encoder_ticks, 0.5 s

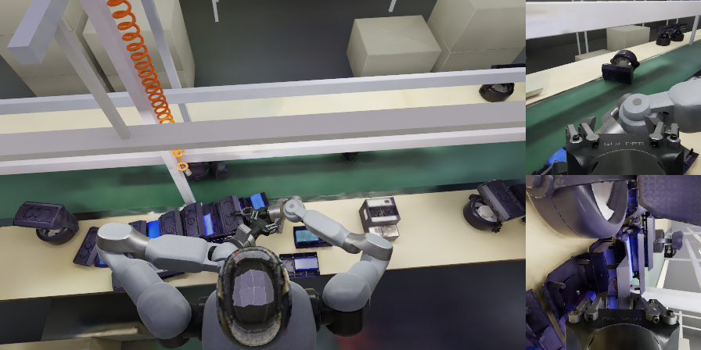R joints -27 56 -41 83 -51 32 -4, 471 92 82, 17 90 -40, 7 39 92, 33. L joints -3 -45 74 -137 -81 5 -57, 394 -81 269, 69 -60 -41, -65 -76 0, 75. Camera -105 -18 1390, 51 -2 -86, -7 -100 -2
1746,2686,1577,2987,1473,2408,1999,33,2014,1530,2894,494,1124,2108,1398,75

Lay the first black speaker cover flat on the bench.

1810,2535,1579,3035,1619,2483,1976,15,2014,1530,2894,494,1124,2108,1398,76
